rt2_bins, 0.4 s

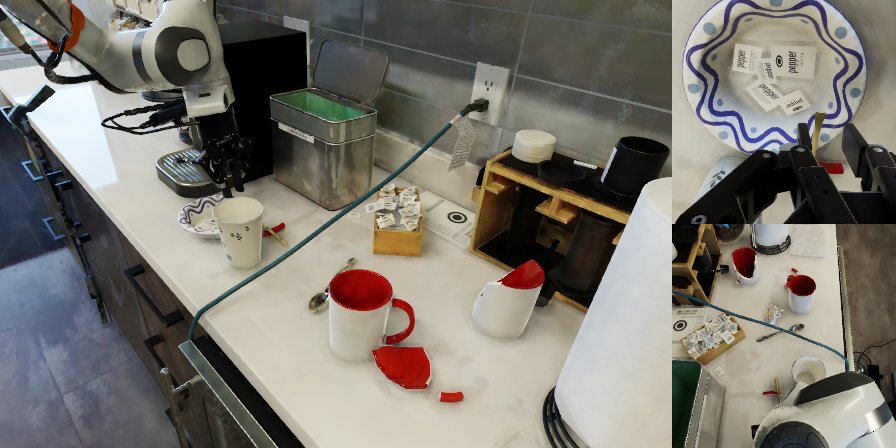R 598 181 80, 5 -17 -98, 97 26 1, 31. Camera 246 -576 533, 53 64 -55, 78 -63 1

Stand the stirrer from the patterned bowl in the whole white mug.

0 128 125 114 128 128 128 169
